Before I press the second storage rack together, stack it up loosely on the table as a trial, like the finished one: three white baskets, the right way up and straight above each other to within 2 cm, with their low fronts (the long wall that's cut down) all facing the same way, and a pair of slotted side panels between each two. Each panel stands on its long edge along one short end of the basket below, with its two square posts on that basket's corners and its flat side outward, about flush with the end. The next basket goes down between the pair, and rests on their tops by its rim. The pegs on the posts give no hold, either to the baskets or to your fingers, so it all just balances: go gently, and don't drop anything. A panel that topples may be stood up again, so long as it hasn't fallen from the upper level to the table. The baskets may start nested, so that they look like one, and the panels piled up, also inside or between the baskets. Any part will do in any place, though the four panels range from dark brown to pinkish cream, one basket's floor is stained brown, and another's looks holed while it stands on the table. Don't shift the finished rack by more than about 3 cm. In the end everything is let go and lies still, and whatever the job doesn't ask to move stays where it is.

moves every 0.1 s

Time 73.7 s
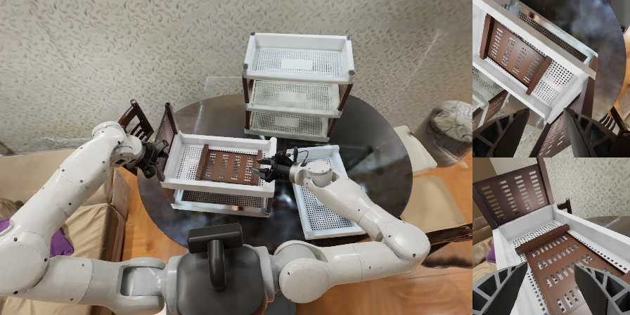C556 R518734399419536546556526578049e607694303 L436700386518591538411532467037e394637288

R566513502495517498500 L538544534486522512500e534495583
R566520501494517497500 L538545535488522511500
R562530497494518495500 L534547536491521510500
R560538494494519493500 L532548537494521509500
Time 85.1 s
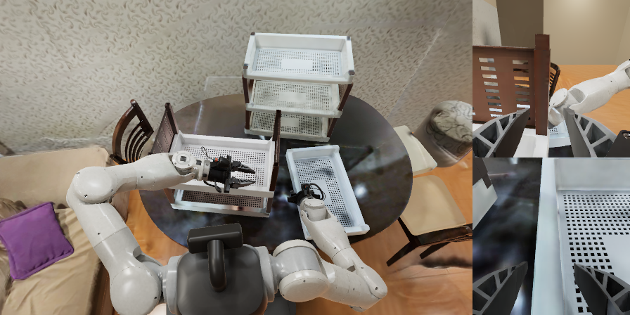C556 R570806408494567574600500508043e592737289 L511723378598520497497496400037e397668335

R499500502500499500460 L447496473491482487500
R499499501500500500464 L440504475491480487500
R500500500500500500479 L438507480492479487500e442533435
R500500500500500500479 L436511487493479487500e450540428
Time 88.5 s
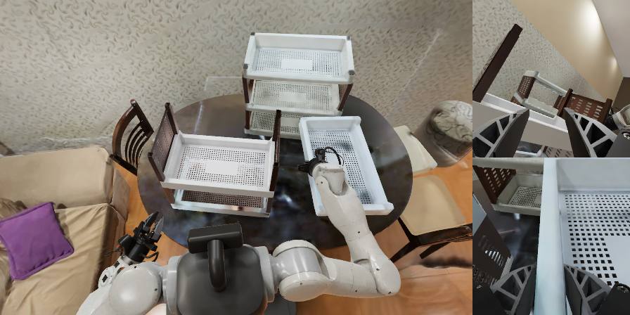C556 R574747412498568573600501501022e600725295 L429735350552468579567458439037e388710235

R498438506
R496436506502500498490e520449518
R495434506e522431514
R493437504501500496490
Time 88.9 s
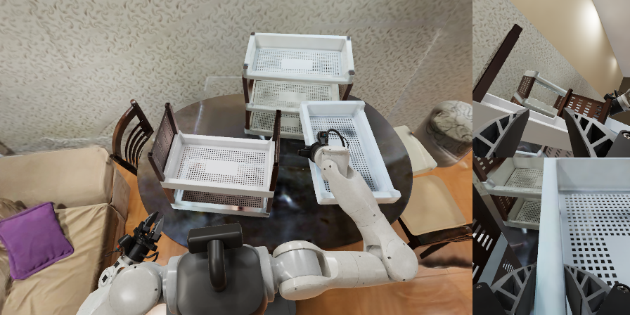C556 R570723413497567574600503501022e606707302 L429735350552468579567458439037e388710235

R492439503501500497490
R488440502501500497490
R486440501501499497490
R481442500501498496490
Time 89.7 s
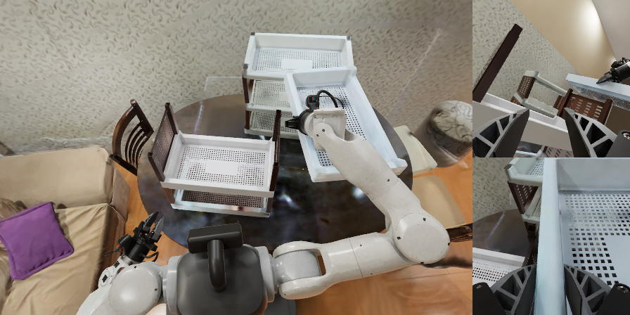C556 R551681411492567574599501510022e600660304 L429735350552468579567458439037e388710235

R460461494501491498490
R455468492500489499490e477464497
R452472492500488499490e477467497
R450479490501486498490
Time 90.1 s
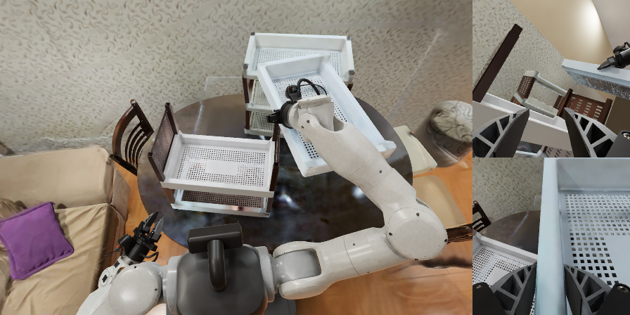C556 R531669407479567572596501527022e592648303 L429735350552468579567458439037e388710235

R447484489501483499490
R447497488499480499490
R447503488499479500490e492493510
R449512487499477500490e495498512
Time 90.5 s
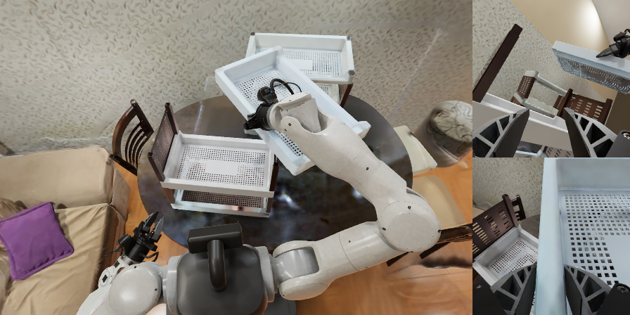C556 R509667400459566563584500554022e588645307 L429735350552468579567458439037e388710235

R452516486500476499490
R456523487499475500490
R460528488498475501490
R466532489497475501490e498507521
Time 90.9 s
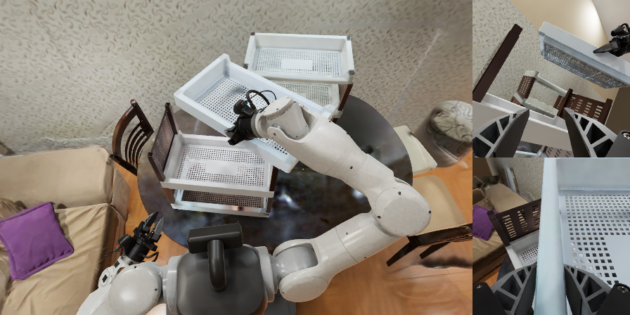C556 R491674393439566544558499581022e588647316 L429735350552468579567458439037e388710235

R469533489498475501490e494503519
R474533491499476499490
R476534491499477500490
R481531494498480500490
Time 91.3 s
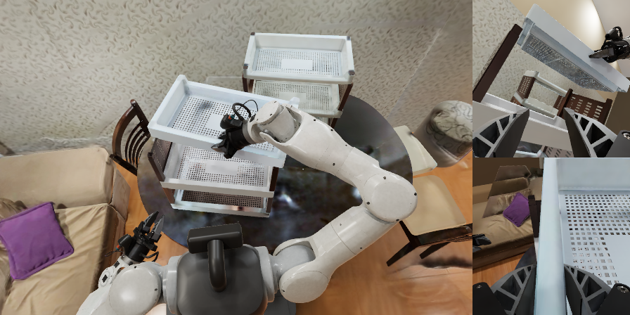C556 R480687387428566520526499597022e585649323 L429735350552468579567458439037e388710235

R486527495498483500490
R492517499499490500490
R496511499499494500490
R498503501
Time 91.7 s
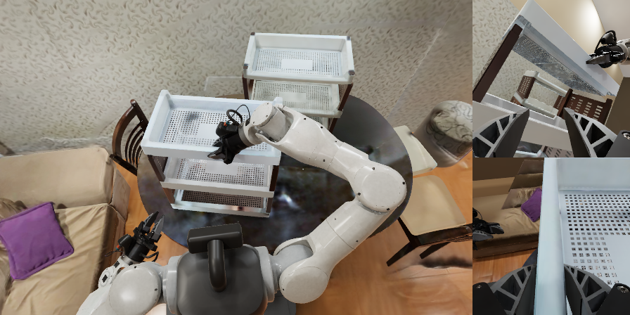C556 R476694385426567508511500599022e583650328 L429735350552468579567458439037e388710235

R500500502
R501499503
R501498502
R501498502
R501498502
hold
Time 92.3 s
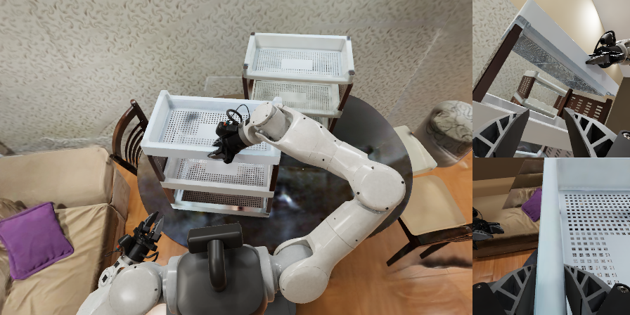C556 R476694386426567508511500599022e582650329 L429735350552468579567458439037e388710235

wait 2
R500502501
R501504501
R501506501
R501506500
R501506500
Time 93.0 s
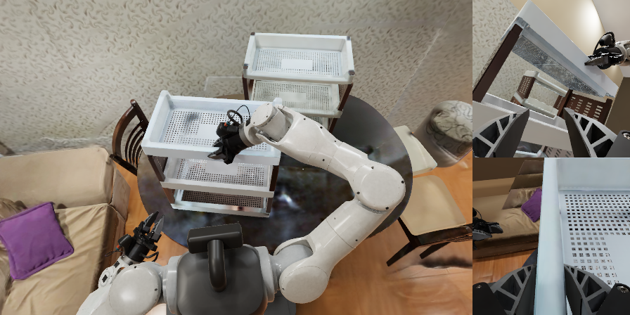C556 R476695386426566508511500599022e583651329 L429735350552468579567458439037e388710235

R501506500
R501507500
R501507500
R500507500
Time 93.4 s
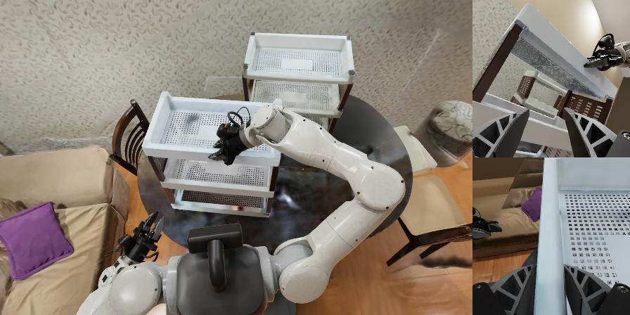C556 R477697386426566508511500599022e583651329 L429735350552468579567458439037e388710235

R500507500
R500507499
R501506500
R501506500
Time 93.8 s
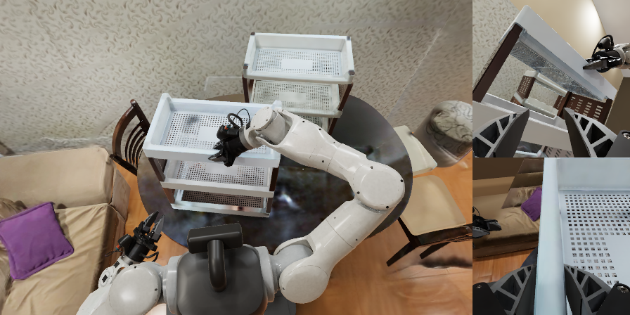C556 R477698386426566508511500599022e583652330 L429735350552468579567458439037e388710235

R501506500
R500507499
R500506500
R501506500
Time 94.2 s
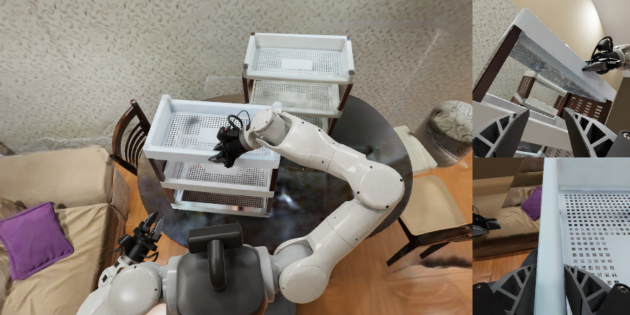C556 R477700386426566508511500599022e583652330 L429735350552468579567458439037e388710235

R501507500
R500507500
R500507499
R501507499
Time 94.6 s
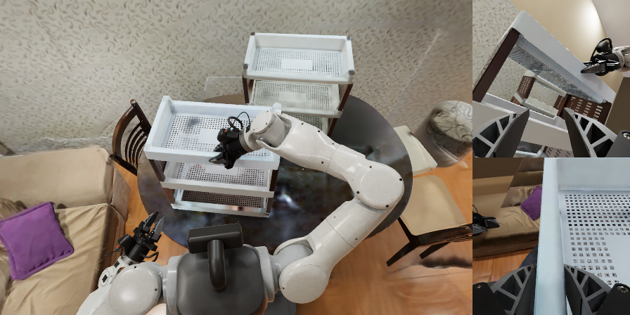C556 R477702386426566508511500599022e584653330 L429735350552468579567458439037e388710235

R501506499
R500505500
R500504500
R500503500
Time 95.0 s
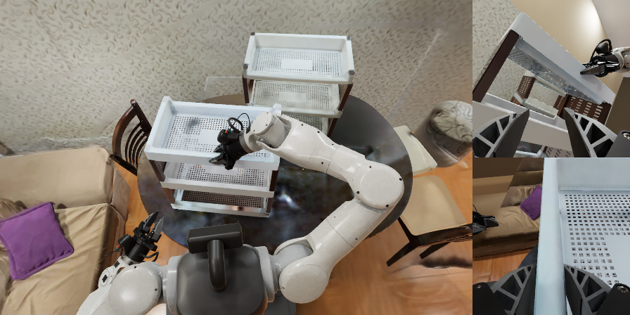C556 R477703386426566509512500599022e584653330 L429735350552468579567458439037e388710235

R500503499
R500502499
R500502499
R500502499
R500502499
R500502499
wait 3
R500500500500501500525
R500500500500501500525
R501500500500500499520
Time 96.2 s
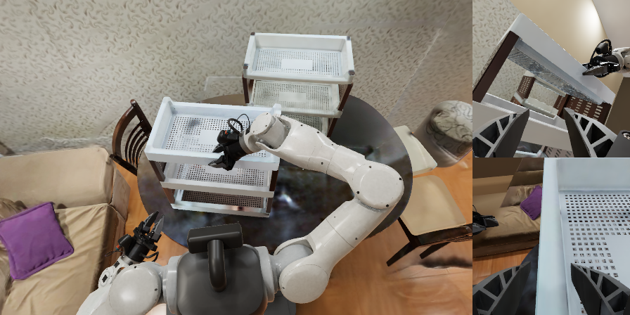C556 R476704386426567509512500599044e584653330 L429735350552468579567458439037e388710235

hold
hold
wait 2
R504497499
R508493499
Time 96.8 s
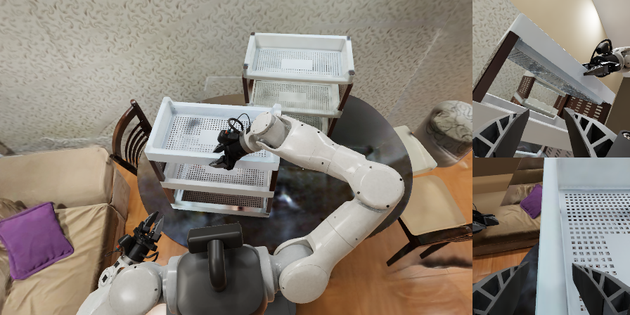C556 R478703386426567509512500599045e584653330 L429735350552468579567458439037e389710235

R513488499
R515485499 Le508506494
R519480498 Le510507492
R522476498
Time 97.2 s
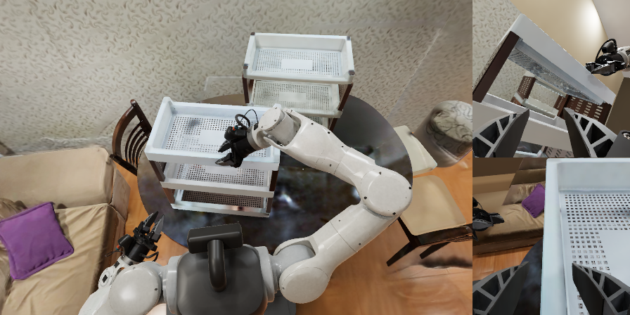C556 R484697385427568508511501599045e587654326 L429735350552468579567458439037e390711233

R525472498 L501500500500500501540
R527470498 L501500500499500501540
R527471498501501501534 L501500499499500500529
R527473498501501501534 L500501499500500500510e509508494
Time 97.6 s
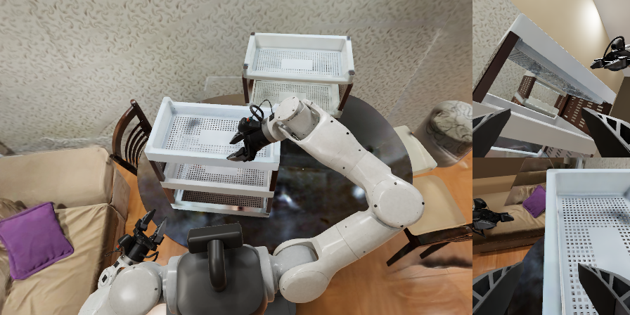C556 R494687384427568508511501599066e591655320 L429735350552469579567458439077e391711233

R519481499501501501522 Le509509494
R512487500
R506494499
R502497500
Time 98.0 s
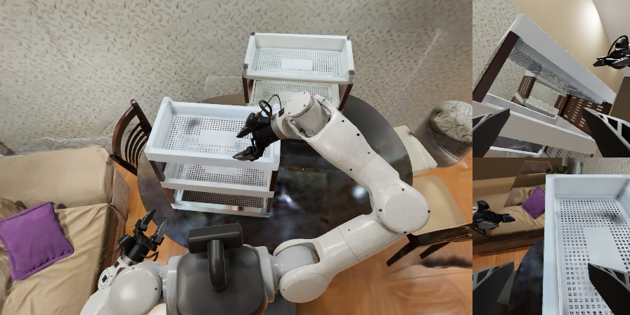C556 R499683384426567509512500599079e593655318 L429736350552468579567458439078e393713232

hold
hold
hold
hold
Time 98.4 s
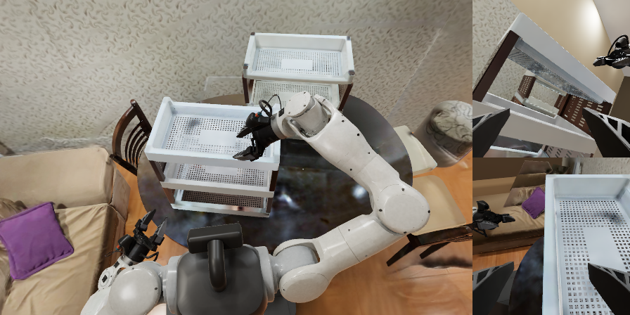C556 R499682384426567509512500599079e593655318 L429736350552469579567458439078e393713232

hold
hold
hold
hold
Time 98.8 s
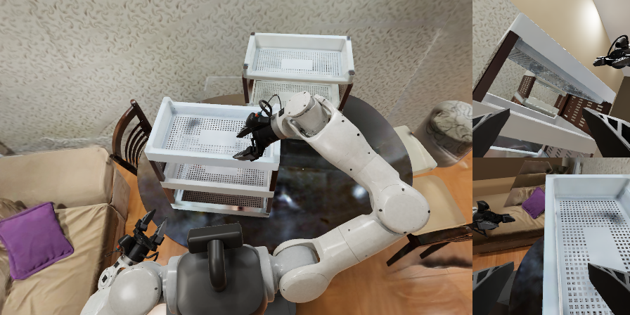C556 R499682384426567509512500599079e593655318 L429736350552469579567458439078e393713232

hold
hold
hold
hold
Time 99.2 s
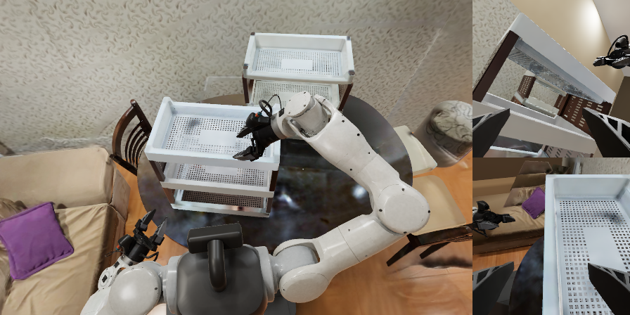C556 R499682384426567509512500599079e593655318 L429736350552469579567458439078e393713232

hold
hold
hold
hold
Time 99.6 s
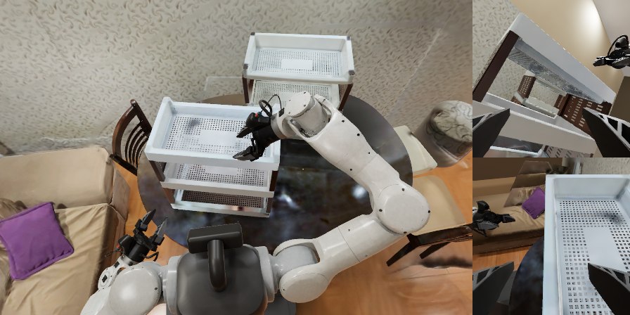C556 R499682384426567509512500599079e593655318 L429736350552469579567458439078e393713232

done
